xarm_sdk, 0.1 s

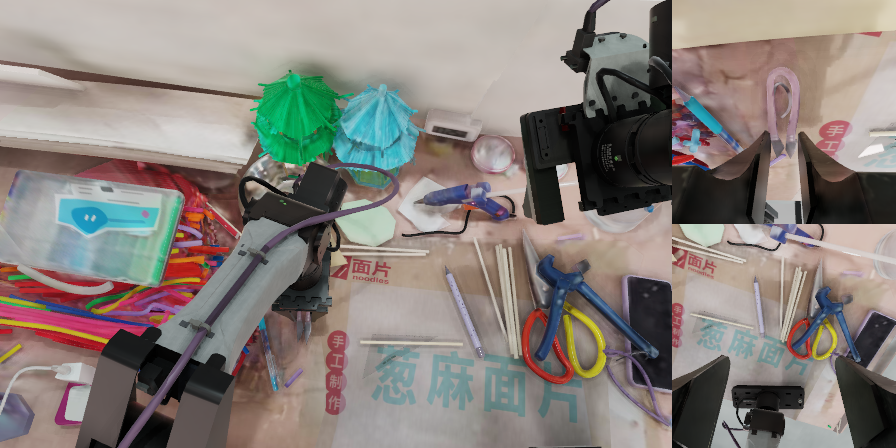R 283 -271 304, 46 2 -89, 1 -100 -2, 87. L 291 22 36, 3 -3 -100, -26 -96 2, 22. Camera 86 17 798, 40 -8 -91, -20 -98 0
right.set_servo_cartesian([282.6, -271.2, 303.6, -179.0, -27.1, 0.3])
right.set_gripper_position(850)
left.set_servo_cartesian([290.6, 22.1, 35.7, 178.9, -2.1, -15.3])
left.set_gripper_position(212)

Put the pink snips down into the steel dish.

right.set_servo_cartesian([282.5, -271.2, 303.6, -179.0, -27.1, 0.3])
left.set_servo_cartesian([308.0, 21.9, 106.9, 181.1, -9.3, -26.9])
left.set_gripper_position(161)
